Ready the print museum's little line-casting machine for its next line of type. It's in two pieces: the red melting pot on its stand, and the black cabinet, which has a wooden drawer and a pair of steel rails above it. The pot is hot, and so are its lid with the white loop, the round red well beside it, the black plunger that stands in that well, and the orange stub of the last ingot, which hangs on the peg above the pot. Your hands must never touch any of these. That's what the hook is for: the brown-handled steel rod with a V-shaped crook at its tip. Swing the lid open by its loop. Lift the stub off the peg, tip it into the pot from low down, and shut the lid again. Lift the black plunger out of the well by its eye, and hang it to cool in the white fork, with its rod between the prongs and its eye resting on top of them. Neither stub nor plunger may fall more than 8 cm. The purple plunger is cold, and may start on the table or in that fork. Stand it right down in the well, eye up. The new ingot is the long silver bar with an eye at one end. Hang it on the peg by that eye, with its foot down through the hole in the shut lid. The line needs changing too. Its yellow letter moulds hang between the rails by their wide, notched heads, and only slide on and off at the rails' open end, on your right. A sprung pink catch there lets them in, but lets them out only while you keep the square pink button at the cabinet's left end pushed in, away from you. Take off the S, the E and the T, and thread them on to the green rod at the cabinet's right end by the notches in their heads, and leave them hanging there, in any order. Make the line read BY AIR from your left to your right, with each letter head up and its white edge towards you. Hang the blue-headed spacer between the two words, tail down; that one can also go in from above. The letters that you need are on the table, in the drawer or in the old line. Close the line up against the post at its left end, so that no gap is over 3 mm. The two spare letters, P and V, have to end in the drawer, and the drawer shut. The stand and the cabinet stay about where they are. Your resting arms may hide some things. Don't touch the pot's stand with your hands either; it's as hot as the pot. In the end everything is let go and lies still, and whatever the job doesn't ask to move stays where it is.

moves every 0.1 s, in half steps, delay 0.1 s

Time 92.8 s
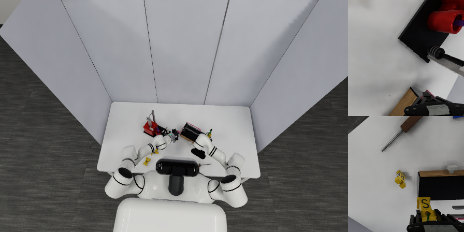C561 R559835387527585545415499552036e579769320 L507856406533577555476451584000e441771331

R502498507
R502498507
R503500505e505488510
R503500505e506488513
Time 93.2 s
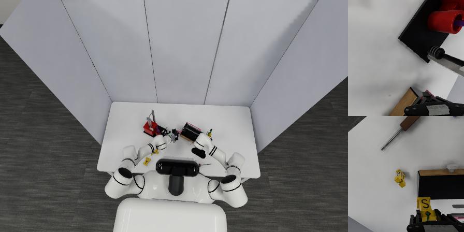C561 R559835388527585545415499553036e579769321 L507856406533577555476451584000e441771331

R504498508
R504498508
R502498507
R502498507
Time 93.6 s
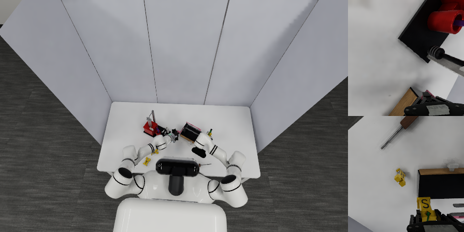C561 R560835389527585545415499552036e580767322 L507856406533577555476451584000e441771331

R502498507
R503500505
R503500505
R503498505
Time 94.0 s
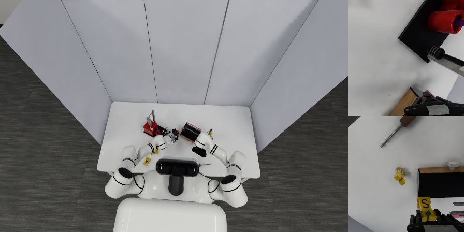C561 R560835390527585545415499552036e580767322 L507856406533577555476451584000e441771331

R501498504
hold
hold
hold
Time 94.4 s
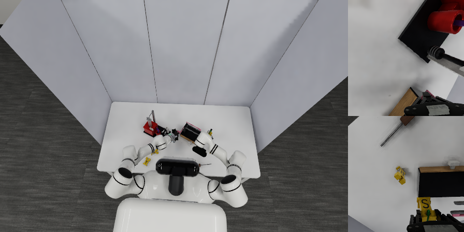C561 R561835391527585545415499552036e581767322 L507856406533577555476451584000e440771331

R497500501500500500515 L490500484
R498500499500500500515 L482500471
R498500499500500500512 L451504444
L426506424
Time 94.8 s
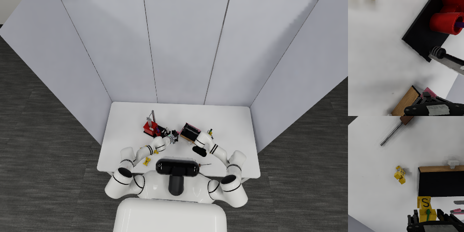C561 R561835391527585545415499553049e580767323 L506855402535576555476450583000e436773328

R494486492 L399512423
R488470484 L389510433
R483470480496500501500 L391508461
R484476478490502497500 L402506479
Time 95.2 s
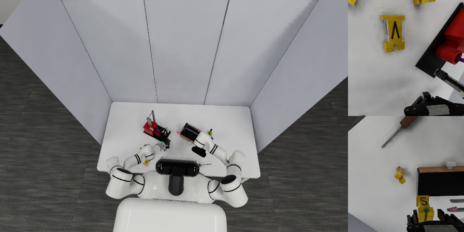C561 R559832389527585544415500553050e579766324 L489855389534576555476450583000e419775317

R470498476475502492500 L430504494
R452520472461500490500 L454506498
R434542477463496498492 L482504498
R425556484468494509492 L490506497
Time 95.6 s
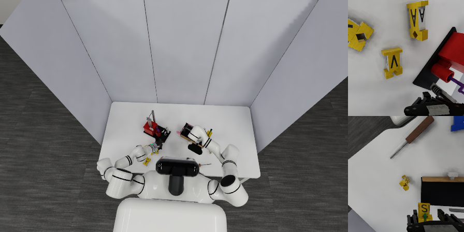C561 R554833384532591527416514553049e570763330 L477855389534576555476450583000e410771314

R418576495482492524494 L496506494
R408588506495488536500 L494506494
R423582505503490537500 L494506494
R442568504509492532500 L495506496
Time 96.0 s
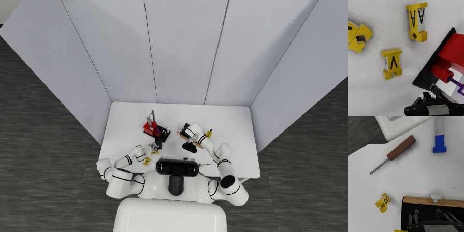C561 R538847385514597520411503545042e563763331 L477855389534576555476450583000e409771314

R461548502507494523500e528518479 L497504497
R477532499505498516500e524506491 L496504499
R496512505504500508500
R506504502
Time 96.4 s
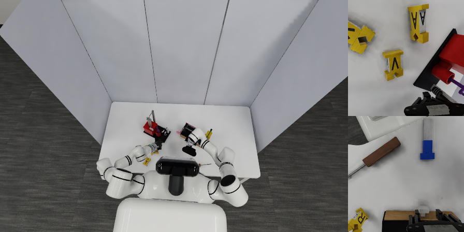C561 R530856386498597525410488541042e567767327 L476856388534577555476451584000e409771314

hold
hold
R504502499
R504502499
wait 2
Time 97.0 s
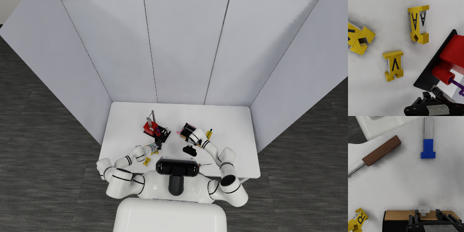C561 R530856386498597525410487541042e567767327 L476856388533577555476451584000e409771314

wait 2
R501514504
R500526506
R494534506
R487536506
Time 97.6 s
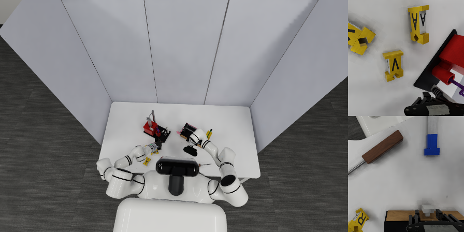C561 R532860387499597526410488542042e566767327 L476856388533577555476451584000e409771314

R488530505
R487522502e481490513
R487510500e490490511
R492500504
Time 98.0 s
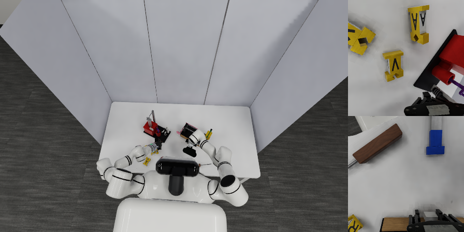C561 R531865388498597525410488541042e563766328 L476856388533577555476451584000e409771314

R501498504
hold
R497498501500500500478
R497498501500500500478
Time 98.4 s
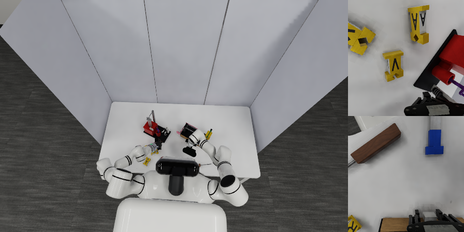C561 R531866388498597525410487541038e563766329 L476856388533577555476451584000e409771314

R497498501500500500486
R500500500498500499492
R500500500500500500492
R500500500500500500492
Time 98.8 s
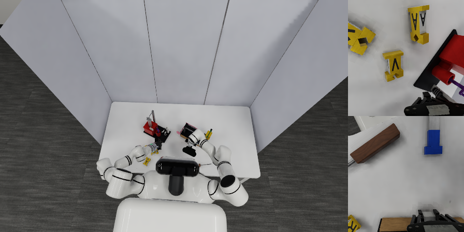C561 R530865388498597525410487542029e562765329 L476856388533577555476451584000e409771314

hold
hold
hold
hold
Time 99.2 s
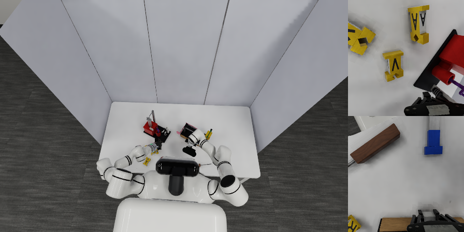C561 R530865388498597525410487542029e562766329 L476856388533577555476451584000e409771314

R494500492
R488500484
R479500466
R471500453
R465502445
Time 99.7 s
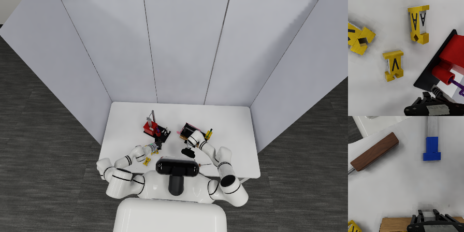C561 R528865384498597525410487542029e563767327 L476856388533577555476451584000e409771314

R464502442e506510489
R468502450e506504496
R475500460
R484498478
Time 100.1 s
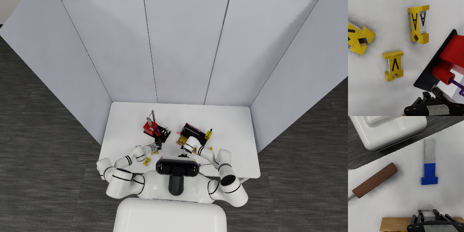C561 R522865374498597525410488542029e564769325 L476856388533577555476451584000e409771314

R487500481
R491502489
R494502492e501494509
R494502494e501492509
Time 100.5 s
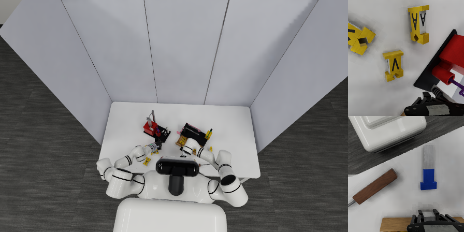C561 R520865372498597525410488542029e565770324 L476856388533577555476451584000e409771314

R498498499
hold
hold
R499500502500500500514
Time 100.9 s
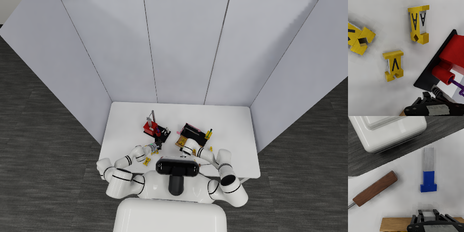C561 R520865371498597525410488542029e565769325 L476856388533577555476451584000e409771314

R499500502500500500514
R500500500500500500511
hold
hold
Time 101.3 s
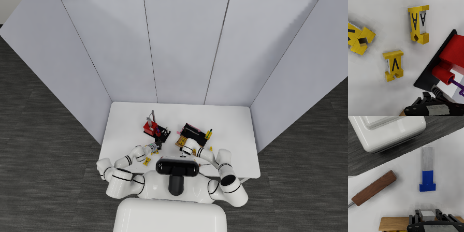C561 R520865371498597525410487541042e565769325 L476856388533577555476451584000e409771314

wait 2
R502482494
R501464492
R502452501
R507446511
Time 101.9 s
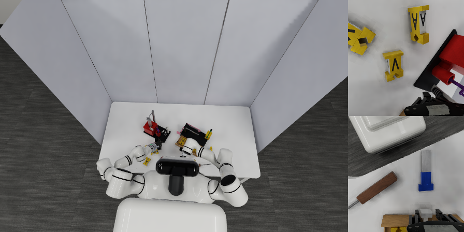C561 R520860370498597524410488542042e566768326 L476856388533577555476451584000e409771314

R511438544
R515436570
R520454588
R520476586
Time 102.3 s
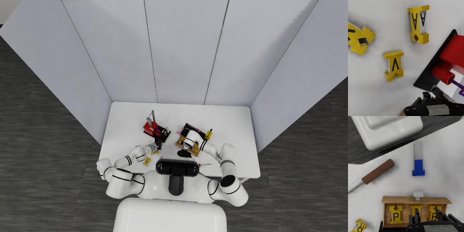C561 R522849379498597524410488541042e568762331 L476856388533577555476451584000e409771314

R513492563
R505498542
R498500518
R494500504
